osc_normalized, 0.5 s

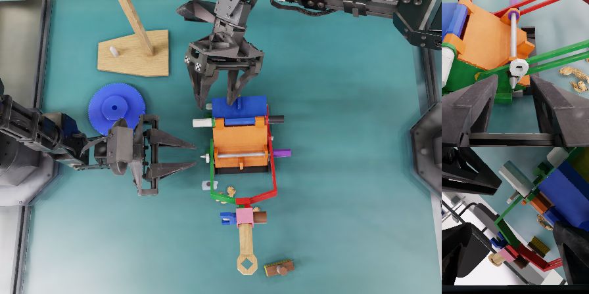R 88 34 117, -71 30 -63, 29 -70 -66, 70. L -7 87 67, 3 -97 -25, -100 -2 -4, 26. Camera -156 -7 792, 22 4 -97, 0 -100 -5

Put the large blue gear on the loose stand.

[0.000, 0.000, 0.000, 0.000, 0.000, 0.000, -0.91, 0.043, 0.067, 0.130, 0.145, 0.142, 0.087, -0.90]
